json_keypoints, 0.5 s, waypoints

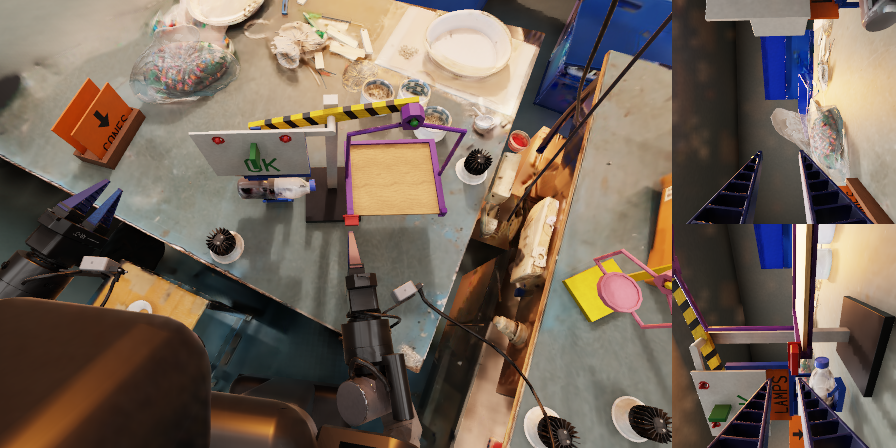R 350 -174 138, 99 17 3, 3 0 -100, 25. L 367 273 219, 91 -42 -1, -1 0 -100, 36. Camera 146 -165 762, 35 4 -94, 11 -99 0
{"right": {"points": [232.0, -194.3, 134.6, 349.7, -174.4, 160.3, 350.9, -174.3, 115.3]}, "left": {"points": [257.7, 323.4, 219.5, 366.4, 273.2, 190.7, 366.8, 272.9, 246.4]}}

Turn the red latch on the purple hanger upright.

{"right": {"points": [232.0, -197.9, 129.9, 350.4, -179.7, 153.5, 350.8, -179.9, 108.0]}, "left": {"points": [257.8, 323.4, 219.5, 366.5, 273.3, 190.5, 366.9, 273.0, 246.6]}}
